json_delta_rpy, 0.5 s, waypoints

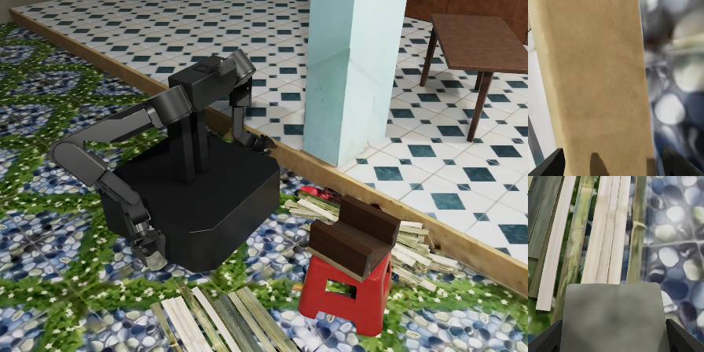R 213 -459 218, 61 -24 -75, -34 -94 3, 65. L 92 510 124, 43 66 -62, -24 -57 -78, 64. Base. Camera 1198 -1284 1412, -45 69 -56, 84 54 0

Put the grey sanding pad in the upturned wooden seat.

{"right": {"position": {"x": 128.9, "y": 43.4, "z": 76.5}, "rotation": {"roll": -0.2, "pitch": -0.7, "yaw": 5.9}, "grip": 0.60}, "left": {"position": {"x": 0.3, "y": -0.1, "z": 0.0}, "rotation": {"roll": -0.2, "pitch": -0.4, "yaw": -0.4}, "grip": 0.65}}
